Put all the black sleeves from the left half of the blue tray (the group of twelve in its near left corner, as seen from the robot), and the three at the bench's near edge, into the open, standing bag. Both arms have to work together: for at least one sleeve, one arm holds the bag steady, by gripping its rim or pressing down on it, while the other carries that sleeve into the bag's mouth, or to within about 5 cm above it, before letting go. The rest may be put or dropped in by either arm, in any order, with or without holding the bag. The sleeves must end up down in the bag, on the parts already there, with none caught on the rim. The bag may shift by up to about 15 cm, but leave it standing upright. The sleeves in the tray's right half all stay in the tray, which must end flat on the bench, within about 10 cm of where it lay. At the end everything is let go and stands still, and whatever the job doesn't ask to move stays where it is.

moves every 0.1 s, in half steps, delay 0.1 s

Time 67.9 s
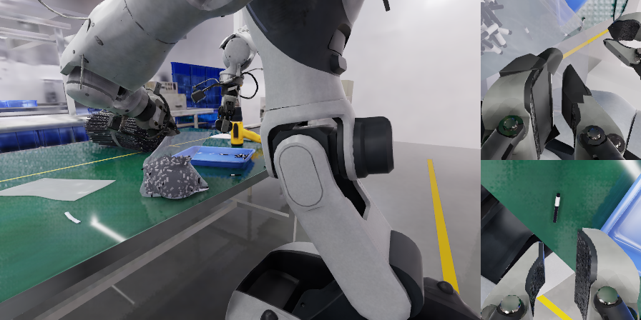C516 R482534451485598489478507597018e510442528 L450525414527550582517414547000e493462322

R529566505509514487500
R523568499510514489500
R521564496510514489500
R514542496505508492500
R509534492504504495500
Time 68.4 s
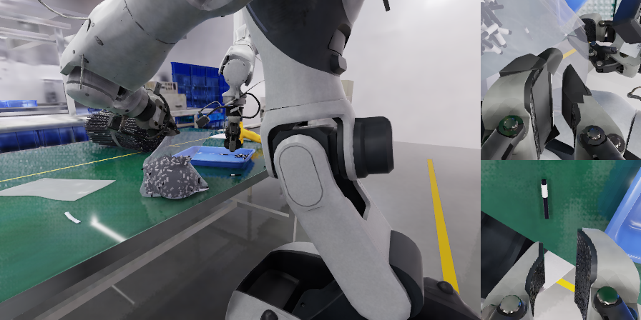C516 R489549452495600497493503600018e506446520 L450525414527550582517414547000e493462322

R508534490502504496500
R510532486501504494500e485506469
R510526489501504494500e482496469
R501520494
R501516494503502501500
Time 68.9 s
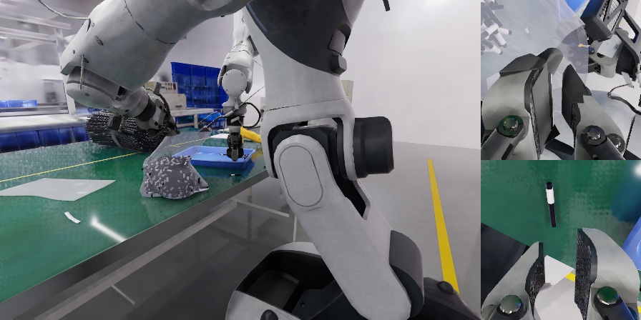C516 R491556450499600499497501600018e503448514 L450525414527550582517414547000e493462322

R505514492
R506514491501502497500e483484470
R503514493e479476466
R496512500
R497508499503500501500
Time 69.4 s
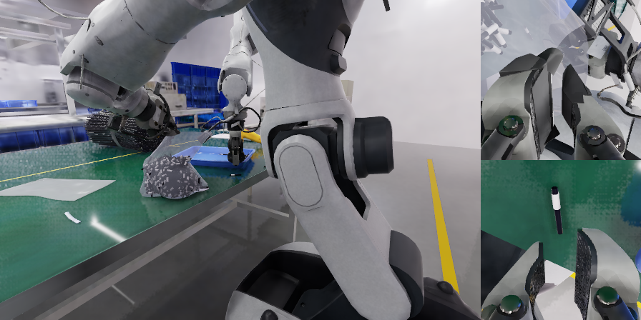C516 R492560449500600499499501600018e501447509 L450525414527550582517414547000e493462322

R501506497
R501502497e492492488
Re494490490
hold
hold
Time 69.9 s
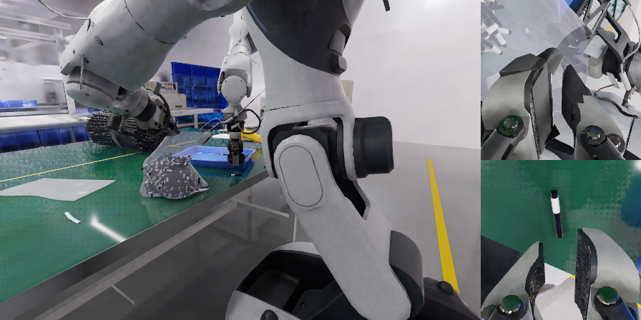C516 R492560448500600500499500600019e500446508 L450525414527550582517414547000e493462322

hold
hold
hold
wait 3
R501518497
R504538495
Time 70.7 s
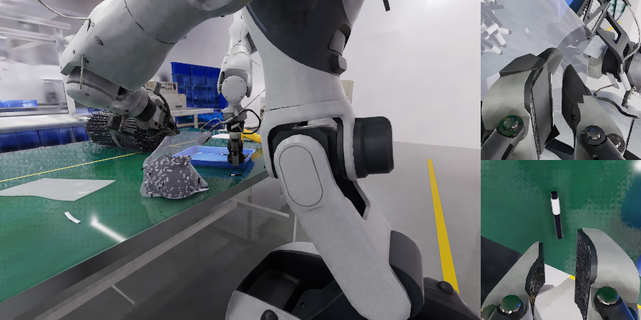C516 R492561448500600500499500600019e500446507 L450525414527550582517414547000e493462322

R507538496
R507528496
R503516498e496500486
R505510497e494496487
R500506500
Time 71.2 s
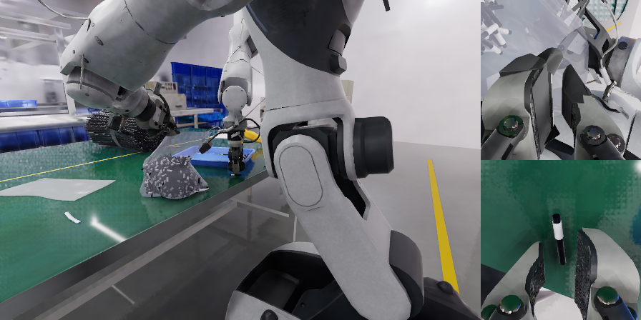C516 R492568448500600500499500600019e500450504 L450525414527550582517414547000e493462322

R498506501
R500504500500500500482
R503502498499500498482
R503500498499500498491
hold
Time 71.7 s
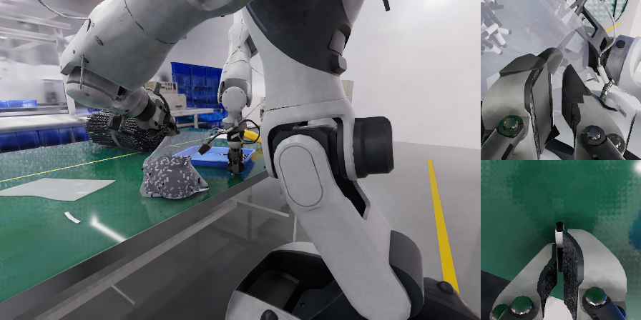C516 R492568448500600500499500600003e500449503 L450525414527550582517414547000e493462322

hold
hold
R500488500
R498476501
R481436512
R466404524
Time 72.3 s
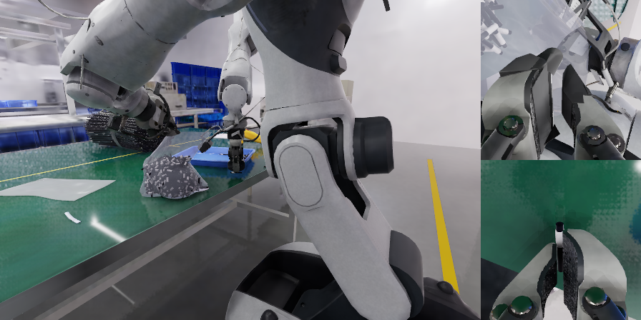C516 R492565448501600500499500600003e499447504 L450525414527550582517414547000e493462322

R466432521
R481474512
R499496503
hold
hold
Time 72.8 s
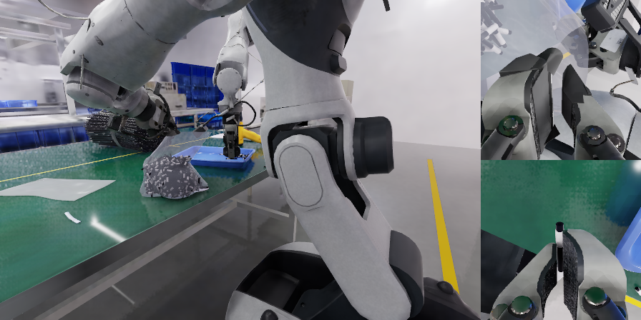C516 R488555450500600500499500600003e499437508 L450525414527550582517414547000e493462322

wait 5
R489466509499494506498
R480432520495488510498
R463406516490480518498
R458396508490474521498
R453394485488472522498e520402513
R449398468486474523498
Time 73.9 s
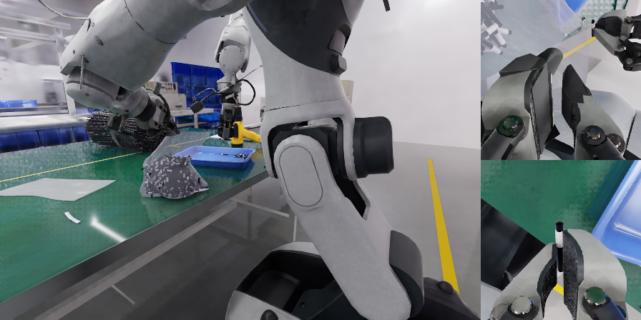C516 R482536452490599492483506598003e502421514 L450525414527550582517414547000e493462322

R445416447485474521498
R445430436484474520498
R448456433486478516498
R455476436487482513498
R462488441490484511498e486528490
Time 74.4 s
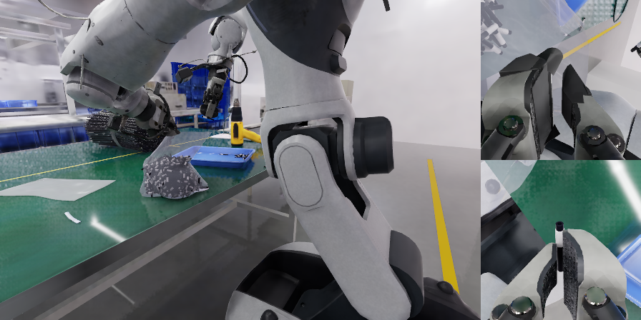C516 R469519438477594476461514591003e503410512 L450525414527550582517414547000e493462322

R462502441489484509498e485544491
R461514435485484507498
R464518440487486509498
R470522453492490505498
R476524463497494502498e487548483
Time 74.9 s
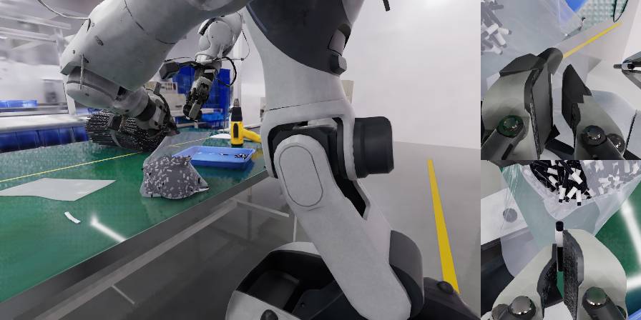C516 R459519424473589463448519583003e500418508 L450525414527550582517414547000e493462322

R485518476e491544494
R498510482
R501504490
R500502496499500498517
R501500497500500500517
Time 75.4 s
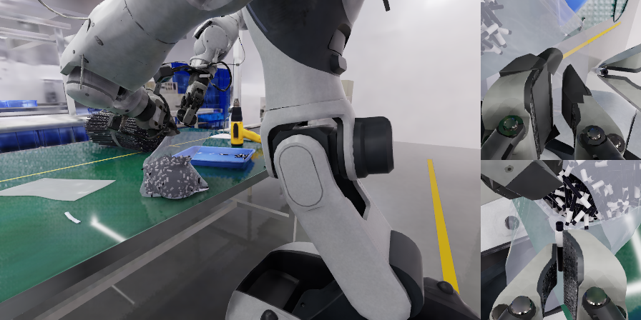C516 R456522421473589462447519583004e498424506 L450525414527550582517414547000e493462322

R502500496498498501513
R502502496
hold
hold
hold
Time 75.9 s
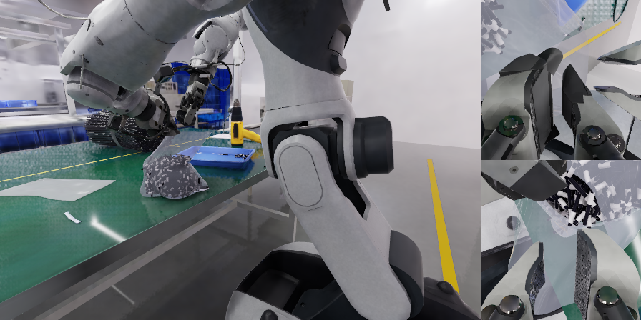C516 R456522420473588461446520582018e498423507 L450525414527550582517414547000e493462322

R506472510
R513444520
R505454516
R498480508e506496513
R499496503e502506506
